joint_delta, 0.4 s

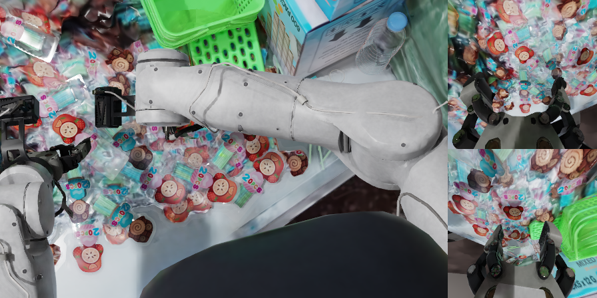R joints -12 -89 -7 -58 -31 -10 68, 481 25 139, 21 1 -98, 95 -25 20, 77. L joints 82 -78 -84 -106 76 -1 -70, 454 246 166, 55 -9 -83, -15 -99 0, 120. Camera 181 8 1123, 19 -5 -98, -27 -96 0

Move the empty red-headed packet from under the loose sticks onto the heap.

done
